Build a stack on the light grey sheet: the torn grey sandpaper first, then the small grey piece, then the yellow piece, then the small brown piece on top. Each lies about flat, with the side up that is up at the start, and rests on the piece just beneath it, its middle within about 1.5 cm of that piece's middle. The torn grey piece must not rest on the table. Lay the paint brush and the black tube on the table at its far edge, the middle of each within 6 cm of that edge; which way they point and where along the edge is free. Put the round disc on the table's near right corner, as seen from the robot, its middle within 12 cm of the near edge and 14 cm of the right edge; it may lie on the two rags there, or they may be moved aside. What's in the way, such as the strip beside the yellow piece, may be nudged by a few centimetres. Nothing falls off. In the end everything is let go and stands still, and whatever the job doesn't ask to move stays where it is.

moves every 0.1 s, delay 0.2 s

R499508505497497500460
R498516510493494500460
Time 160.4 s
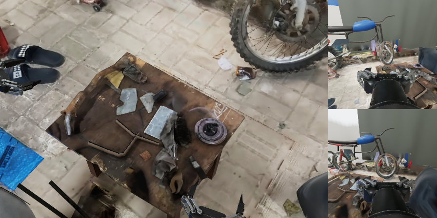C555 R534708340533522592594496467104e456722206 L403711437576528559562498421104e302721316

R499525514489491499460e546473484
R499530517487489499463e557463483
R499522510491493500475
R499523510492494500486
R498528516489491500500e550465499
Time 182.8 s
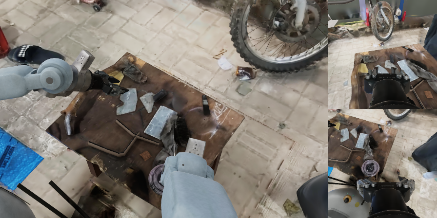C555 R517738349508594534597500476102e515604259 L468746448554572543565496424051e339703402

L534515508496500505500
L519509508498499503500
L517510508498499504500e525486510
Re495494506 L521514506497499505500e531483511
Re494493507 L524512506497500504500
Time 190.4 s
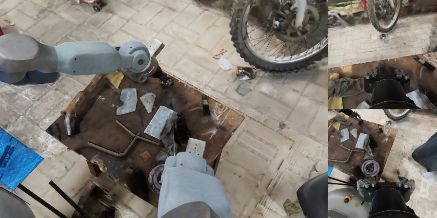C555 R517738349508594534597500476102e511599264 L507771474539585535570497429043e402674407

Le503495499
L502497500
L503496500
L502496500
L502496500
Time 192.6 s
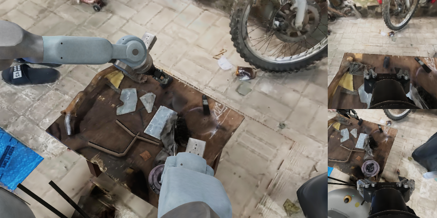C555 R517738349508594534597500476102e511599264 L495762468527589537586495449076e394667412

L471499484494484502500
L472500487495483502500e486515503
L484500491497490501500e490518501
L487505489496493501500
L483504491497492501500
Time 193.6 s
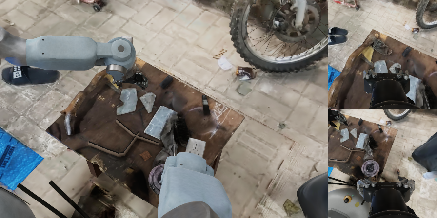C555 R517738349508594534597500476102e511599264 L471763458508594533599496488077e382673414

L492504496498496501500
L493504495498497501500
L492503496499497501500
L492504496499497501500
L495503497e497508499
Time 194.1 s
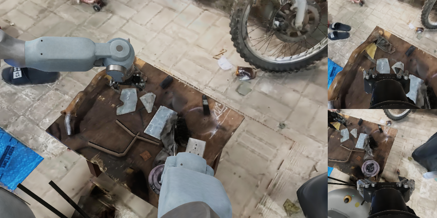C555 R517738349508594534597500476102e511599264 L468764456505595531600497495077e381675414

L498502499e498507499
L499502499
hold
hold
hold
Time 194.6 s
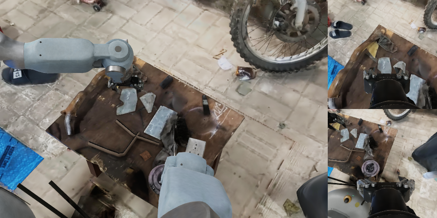C555 R517738349508594534597500476102e511599264 L466765455504595531600497497077e380677414

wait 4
L500503501
L500506502
L501507502
L501508502
L501508502
L501508502
L502507501
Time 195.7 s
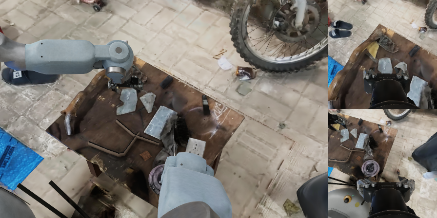C555 R517738349508594534597500476102e511599264 L466767457503595531600497497077e381678414

L502508502
L501508502
L501505501
L502505500e500507498
L502506501e500508498
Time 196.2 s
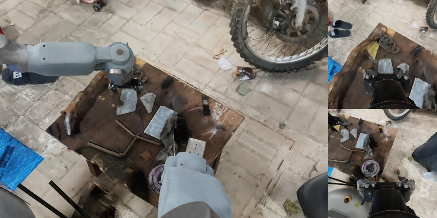C555 R517738349508594534597500476102e511599264 L466771458503595531600497497077e381680413

L501508500
L502508502
L503507501
L502505500
L501504500
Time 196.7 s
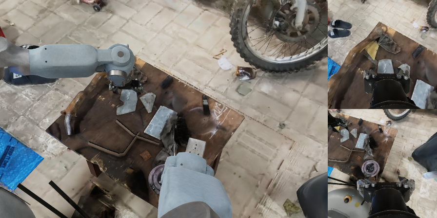C555 R517738349508594534597500476102e511599264 L466774459503595531600497497077e382682413

L502503499
L501504499
L502504499
L501504499
L502504498
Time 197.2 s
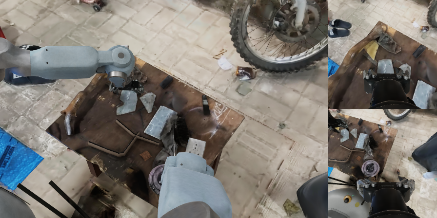C555 R517738349508594534597500476102e511599264 L466775459503595531600497497077e382683412

L501505498
L500500500
L500500500
hold
hold
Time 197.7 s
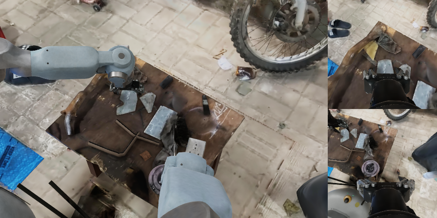C555 R517738349508594534597500476102e511599264 L466776460504595531600497497078e383683412

hold
L500499500
L500499500500500500474
L500499500500500500474
L500500499500500500480
L500502499500500500491
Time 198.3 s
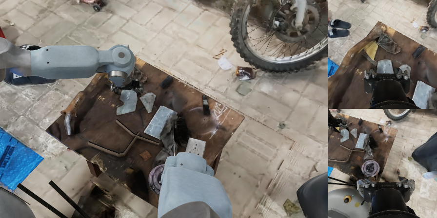C555 R517738349508594534597500476102e511599264 L467775460504595531600497497067e383683412

L500502499500500500491
L500502499500500500491
L500502499
L500502499
L500502498
L500501498
L500502499
L500502499
L500501499
L500501499
L504490496500502500490
L508478493500505500490
L520479486500507500490
L529488483500507499490
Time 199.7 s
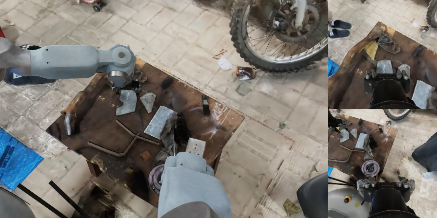C555 R517738349508594534597500476102e511599264 L467774459504595531600498495062e383682412

L534497477500508499490
L520497487500505500490
L519497488500505500490
L524497486500506500490
L533496479500508499490
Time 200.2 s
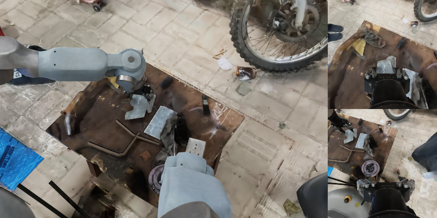C555 R517738349508594534597500476102e511599264 L479770451507595529599498484062e390681411

L522496487501505499490e514504494
L519496490501504500490e513504494
L521499486500505500490
L525498483500506499490
L518498488500505500490
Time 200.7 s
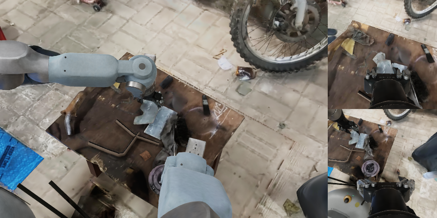C555 R517738349508594534597500476102e511599264 L490770443510595529597498474062e397682408

L512499493500503500490
L511501494500503500490
L509503496
L507504496500502500490
L506504497500502499490
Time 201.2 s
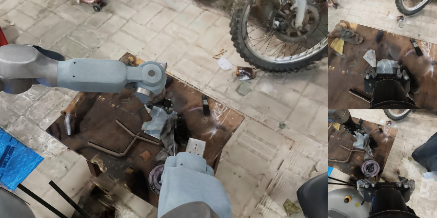C555 R517738349508594534597500476102e511599264 L498770438512595528595498467062e403682405

L505503498500502499490
L505503497500502500490
L506503496500503500490
L505502497
L502500499
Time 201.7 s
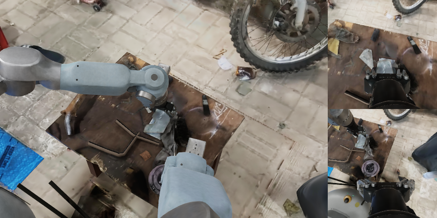C555 R517738349508594534597500476102e511599264 L500773436513595527593497464062e405683404

hold
hold
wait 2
L501499500500500500514
L501499500500500500513
L501499500500500500511
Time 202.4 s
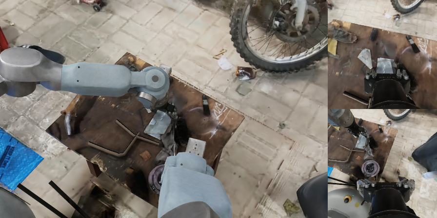C555 R517738349508594534597500476102e511599264 L501773436514595527593497463062e405684404

hold
hold
hold
hold
hold
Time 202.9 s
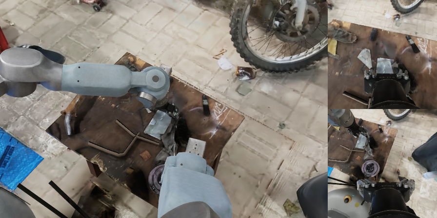C555 R517738349508594534597500476102e511599264 L501773436514595527593497463073e405683404

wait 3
L498487498500504500500
L495475496500509500500
L492477501500514499524
L490487505500517500524
L487497510500518500518
L487500511501519500505
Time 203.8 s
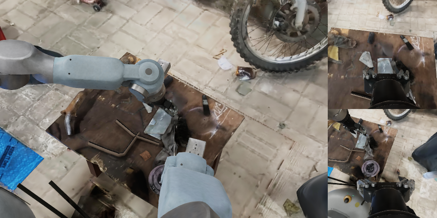C555 R517738349508594534597500476102e511599264 L500766435518595524586497449086e400679407

L483503513501518500500e479479511
L484504512500518500500e489449510
L482503516501518501500
L479501521503518502500
L479503520502518502500e506452495
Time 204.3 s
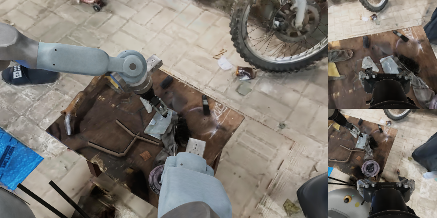C555 R517738349508594534597500476102e511599264 L496767439527595515564494423097e391667412

L481503518502517502500e505467495
L487502515502510501500
L489502511501508500500
L492502507500509500500e504488497
L490502510500508500500e507485495
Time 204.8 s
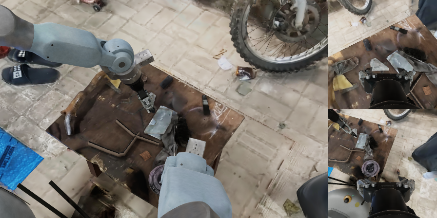C555 R517738349508594534597500476102e511599264 L490768445529595510540497408097e393649411

L492501511501507501500
L493501508501504501500
L495501506501504500500
L495501504500507500500e507491495
L493502506500507500500e509490495
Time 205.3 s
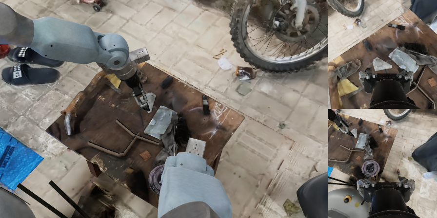C555 R517738349508594534597500476102e511599264 L488768447530595506528497404097e394645410

L494500508501504501500
L496500505
L499500502
hold
hold
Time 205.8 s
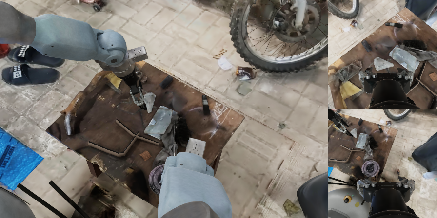C555 R517738349508594534597500476102e511599264 L486768449530595503521497402097e397643409

L498501500
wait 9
L502506501
L504512502
L505515500
L503510498
L502507499
L503507500e509502496
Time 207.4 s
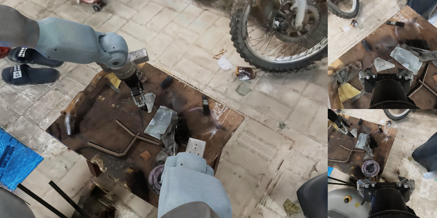C555 R517738349508594534597500476102e511599264 L487772449530595504521497402097e398646408

L503509498e510503496
L503509499
L502509500
L503508499
L502505498500500500479
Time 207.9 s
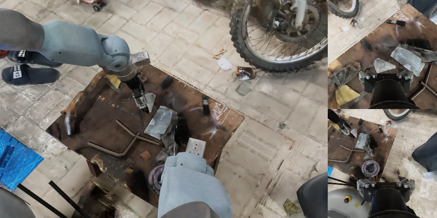C555 R517738349508594534597500476102e511599264 L488775450530595504521497402097e401648408

L501502498500500500479
L501501497499500500484
L499500498499500500490
L499500499500500500490
L500500498500500500490
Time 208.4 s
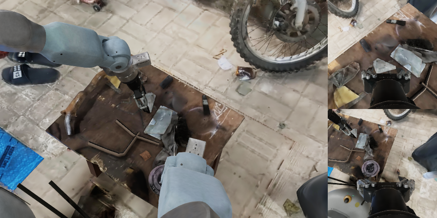C555 R517738349508594534597500476102e511599264 L489776450530595504521497402086e402648407

hold
hold
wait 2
L502487497500501500490
L503473495500503500490
L509476483500509499490
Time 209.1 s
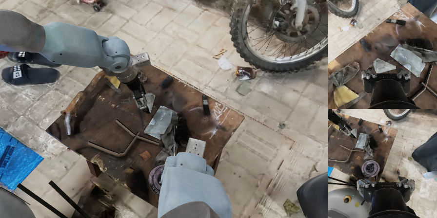C555 R517738349508594534597500476102e511599264 L488775449530595504521497402086e402648407

L513489472500514500490
L511499469499512501490
L512499473499511500490
L510499477500510500490
L510500477500509500490
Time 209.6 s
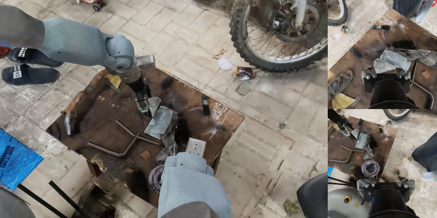C555 R517738349508594534597500476102e511599264 L493769439530595499505497400086e403642405

L508500480500508500490e502502499
L506500486500506500490e500503501
L505503487499504500490
L502506490499504500490
L503506490499504500490
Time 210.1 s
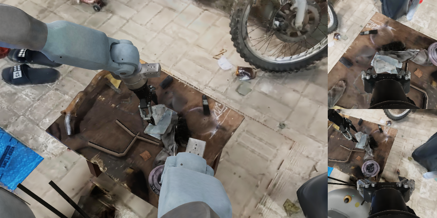C555 R517738349508594534597500476102e511599264 L498768430530595495491498400086e405641404

L502506492499504500490
L502506493500504500490
L502506494500503501490
L501504495
L500503497e498506503
